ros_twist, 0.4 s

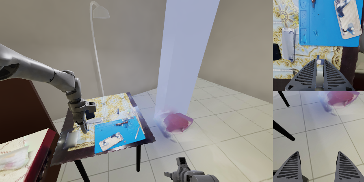R 414 -231 -217, 47 1 -88, -1 -100 -1, 119. L 545 369 55, 0 1 -100, -95 -32 0, 22. Base. Camera 39 26 644, 87 0 -49, 1 -100 0

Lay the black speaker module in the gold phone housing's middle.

right_twist: {linear: {x: 0.000, y: 0.000, z: 0.000}, angular: {x: 0.00, y: 0.00, z: 0.00}}
right_gripper: {position: 0.119}
left_twist: {linear: {x: -0.095, y: -0.334, z: -0.040}, angular: {x: -0.01, y: 0.01, z: -1.05}}
left_gripper: {position: 0.018}
cmd_vel: {linear: {x: 0.000, y: 0.000}, angular: {z: 0.000}}
